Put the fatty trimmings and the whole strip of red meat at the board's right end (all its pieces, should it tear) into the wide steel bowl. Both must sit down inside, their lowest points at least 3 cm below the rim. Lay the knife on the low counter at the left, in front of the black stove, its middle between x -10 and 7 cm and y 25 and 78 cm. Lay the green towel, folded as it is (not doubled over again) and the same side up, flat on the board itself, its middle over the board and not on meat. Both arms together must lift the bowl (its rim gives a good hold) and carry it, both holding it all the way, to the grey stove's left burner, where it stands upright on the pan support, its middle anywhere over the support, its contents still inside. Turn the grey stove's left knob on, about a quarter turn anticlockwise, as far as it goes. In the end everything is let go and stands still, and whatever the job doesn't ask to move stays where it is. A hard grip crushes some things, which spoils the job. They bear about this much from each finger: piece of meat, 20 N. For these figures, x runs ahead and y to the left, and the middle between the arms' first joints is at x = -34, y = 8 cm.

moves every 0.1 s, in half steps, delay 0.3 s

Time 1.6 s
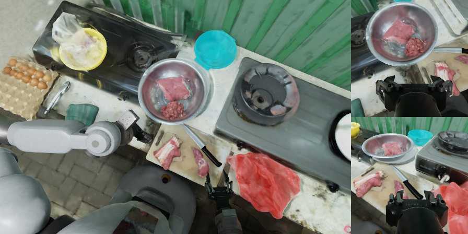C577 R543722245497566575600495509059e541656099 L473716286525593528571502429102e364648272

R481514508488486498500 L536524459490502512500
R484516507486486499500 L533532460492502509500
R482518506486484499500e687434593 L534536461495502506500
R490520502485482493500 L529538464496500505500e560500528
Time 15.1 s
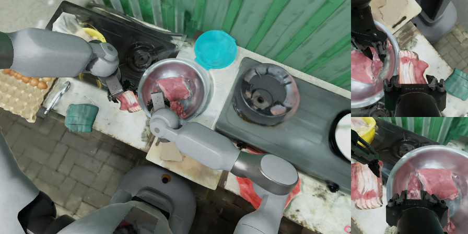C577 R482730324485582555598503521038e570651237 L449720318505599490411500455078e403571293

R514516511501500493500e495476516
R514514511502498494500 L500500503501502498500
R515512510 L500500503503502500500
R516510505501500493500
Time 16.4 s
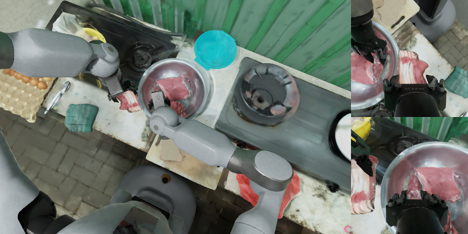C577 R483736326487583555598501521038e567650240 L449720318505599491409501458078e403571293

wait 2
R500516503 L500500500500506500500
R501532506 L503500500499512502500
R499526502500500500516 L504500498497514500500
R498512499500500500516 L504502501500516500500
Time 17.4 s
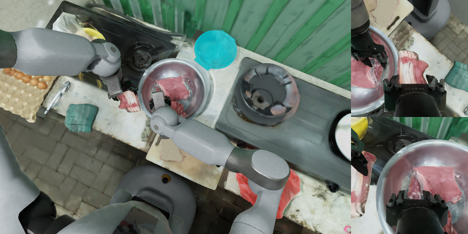C577 R483739328488582556598500521052e567650240 L449720318503600491405500469078e405570293

R503454477 L506500499500508500500
R502452476 L504500495497506500500
R507444467 L504502495497510500500
R507432467 L503502500500510500500
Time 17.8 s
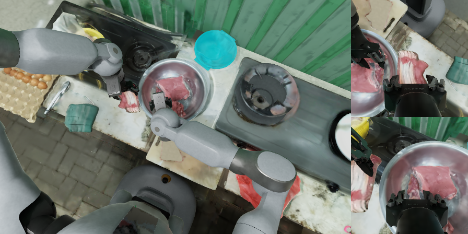C577 R484734325488583555598500521053e570648239 L450720319503600491402500478078e406570293

R503456477 L504502498
R515462476502500501500 L521502499
R532456467500504500500 L540502504
R532454470500506500500 L539502509
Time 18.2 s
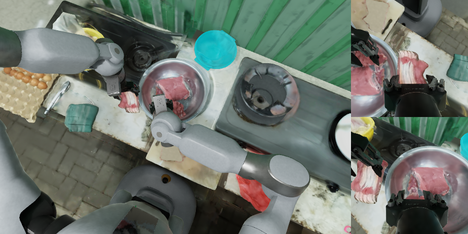C577 R486723319488583555598500521053e575644237 L450720319502599490401500483078e407571294

R537460471502508501495e534472481 L542502511e521518512
R549466468502512501495e538476472 L551504513e527520514
R538478479501508498494 L541502510
R535482479500508500500 L540502512
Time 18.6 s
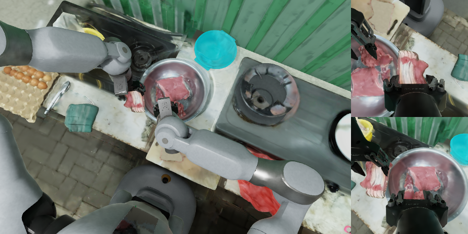C577 R492716313490583555599500517052e581641233 L457721320502599490401500484078e412572295

R551478475502512501500 L548504511
R538484485502508501500 L539502509
R535484479500506500500 L535502511
R550478474500510500500 L547504512
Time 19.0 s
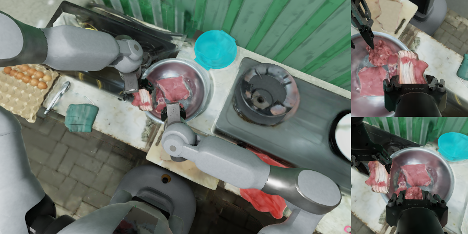C577 R501711309495582557600500509046e587638228 L466721322502599490401500484078e417574297

R537482483502508501500 L539500509
R535482482502508501500 L537500512e516518508
R551478475500512500500 L548506511e525526510
R540484483500508500500 L541504507
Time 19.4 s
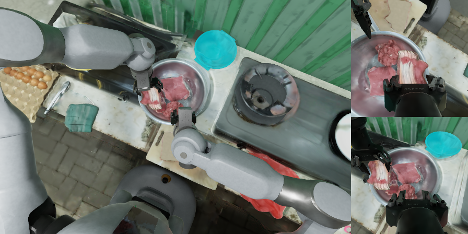C577 R510708305499582557600500503046e593636222 L475721324502599490401500484078e424577299

R535484482502508501500 L532514508
R551480475502510501500 L535530511
R538484482500508500500 L530522504
R537482483500508500500 L510528503
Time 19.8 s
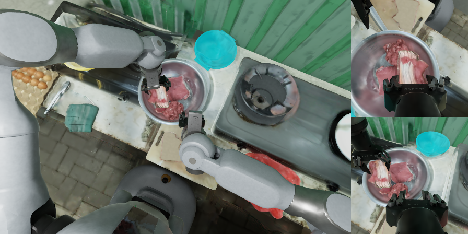C577 R519705301502582557600500496046e597634216 L482722326502599490401500484078e429580300

R549478475502510501500e523474459 L502544501
R540484483502508501500e520474470 L500536497
R536486481500508500500 L500524500e492526509
R551480475500512500500 L500524503e492528509
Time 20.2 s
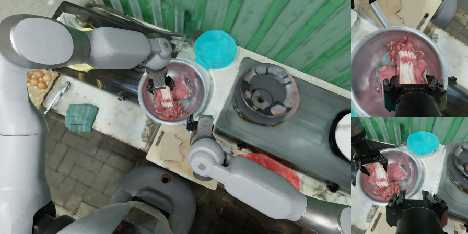C577 R528701297506582557599501489046e601632209 L487728327502599490401501484078e433585301

R538484482500508500500 L498520496
R538486485500508500500 L500506500500500500515
R553484479500510500500 L503500503500500500515
R567482478500512500500 L502500501500500500510
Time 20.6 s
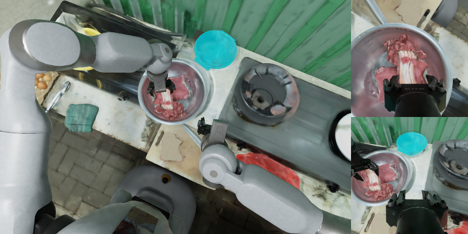C577 R537698293510582557598501482046e606627200 L486734326502599490401500484078e433590303

R565486478496512502500
R566488479493512502500 L500476497
R569488484493510502500 L500450497
R573492487493510502500 L502432501e465466492
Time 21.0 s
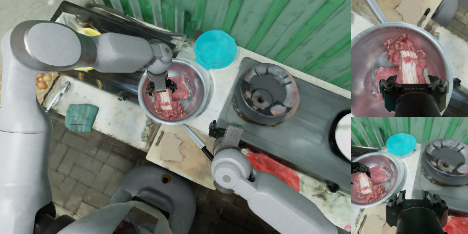C577 R548696289514582555597501475046e608624191 L487734327502600490401500484091e433590303

R574492488494512501500 L501432498e462470492
R545494493497508500500 L501460498
R539496493497506500500 L503488497
R542496490496506502500 L497502495
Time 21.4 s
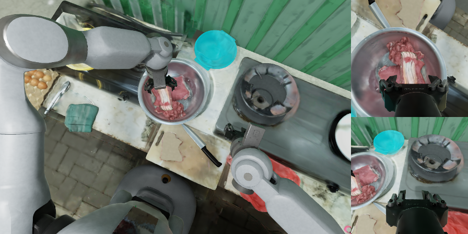C577 R561694285516586549595501468046e610621181 L486724327501600490401500485091e430585302

R548494492496508502500
R527496496
R521496496498504499500
R522498495497504500500e501484493
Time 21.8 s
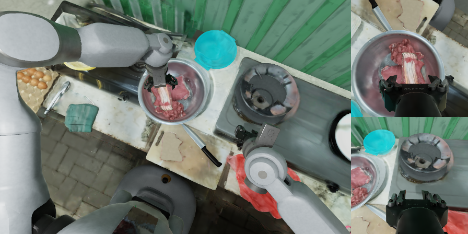C577 R570694283518587546593501463046e611619176 L487720327502600490401500485091e428583301

R524498496e500482490
R522498495498504499500
R517498495
R515498497499502502500
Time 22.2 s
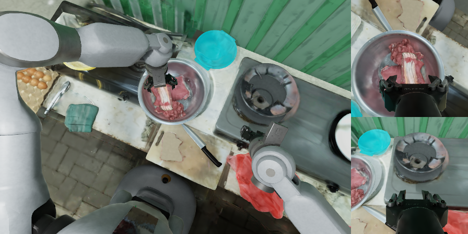C577 R574693282518588544592500461046e611618174 L487720326502599490401500485091e427583301

R517498495
R518498497499504502500
R511498499
R506498499e502490501
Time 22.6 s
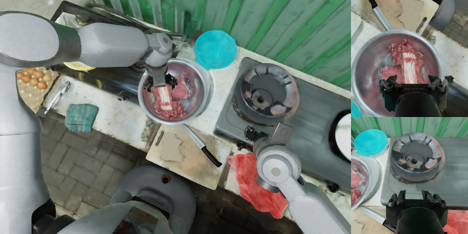C577 R577693281519588543591500459046e611616172 L487720326502599490401500485091e427583301

Re502490501
hold
hold
hold
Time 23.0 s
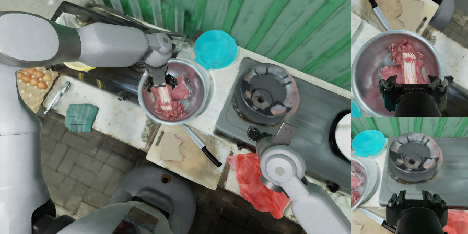C577 R579693281519589542591500458046e611615172 L487720326502599490401500485091e427583301

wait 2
L513498477493494496460
L527498455485488493460
L534498445485488490460
L533496444485488490475
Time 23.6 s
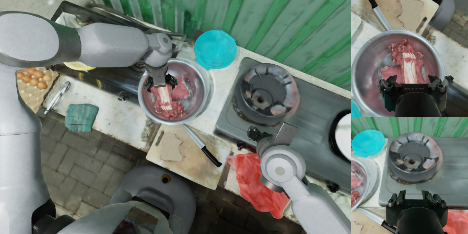C577 R579693281519589542591500458046e611615171 L487720326502599489401500483086e427583301

L535496441484486492486
L535496441484486492494
L534496443484488492500e478524508
L533498444485488490500e475528508
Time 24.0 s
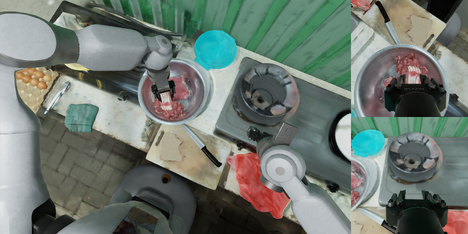C577 R579693281519589542591500458046e611615171 L493720316509597479403504475041e425585302

L535496441485486490500
L537494439484486492500
L537496442484488492500
L536498444485488490500
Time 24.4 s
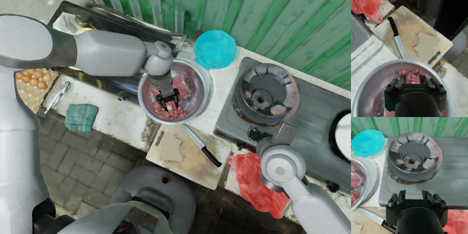C577 R579693281519589542591500458046e611615171 L500719303519593468408506462036e422589303

L534496443485488490500e479532506
L534496440484486492500e478534505
L538500441482486490500
L538504444483488489500
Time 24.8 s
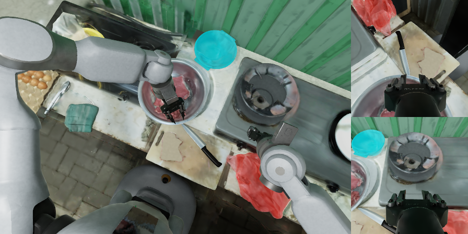C577 R579693281519589542591500458046e611615171 L507719291528587460412506452036e420593304

L539512449486488491500
L540518450489490494500
L544524453491494495500
L544528456493496496500e522550505
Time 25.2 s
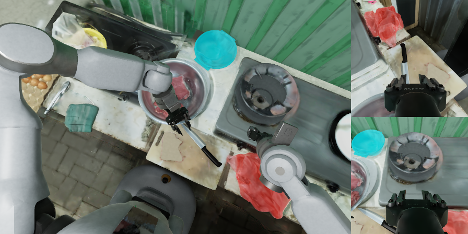C577 R579693281519589542591500458046e611615171 L515719280538580453418505443036e418600305

L541530469495496496500e517550504
L536526475495496496500
L530520483497496497500
L519510490
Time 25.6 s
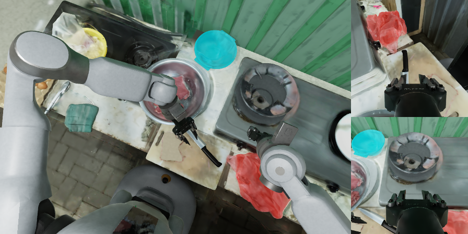C577 R579693281519589542591500458046e611615171 L523725270543576450421504438036e421608306

L516508493500500497500
L518510491498498496500
L517510488
L516508490
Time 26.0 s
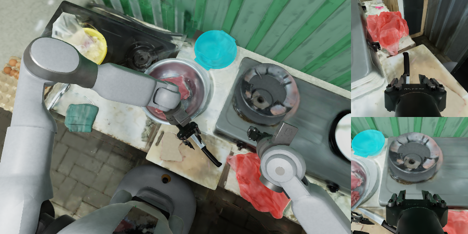C577 R579693281519589542591500458046e611615171 L527729267545574450423503436036e424613307

L516504493498500499500
L513506493
L513506493498498499500
L513504493
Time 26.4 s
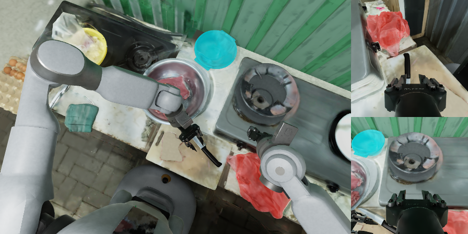C577 R579693281519589542591500458046e611615171 L530731265546573449424503435036e426616307

L508502496
L507498498
L506498499
L506498499
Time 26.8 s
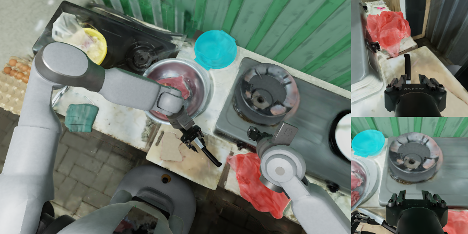C577 R579693281519589542591500458046e611615171 L531732264547572449424503435036e427618306

L506498499
L503498500
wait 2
L516514493
L533528485498498499500
L527534486
L515532497
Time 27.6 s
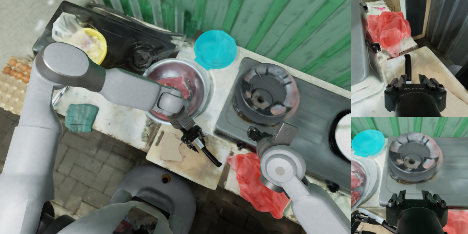C577 R579693281519589542591500458046e611615171 L532733264547572449424503435036e428618306

L510530500
L507532501
L502522501502498501464
L497510503502498501464e493512499
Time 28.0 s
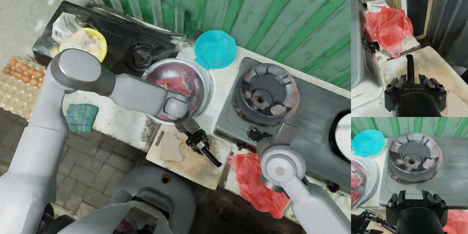C577 R579693281519589542591500458046e611615171 L537738261548572449425503434036e433623306

L496502502500500500476e490508500
L496502502500500500475
L494502501500500500475
L485488490
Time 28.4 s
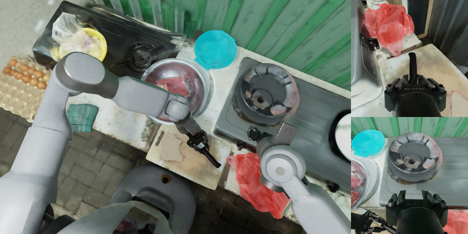C577 R579693281519589542591500458046e611615171 L538742261548572450425504434025e434626305

L475474477
L472466459
L469468443
L476482457
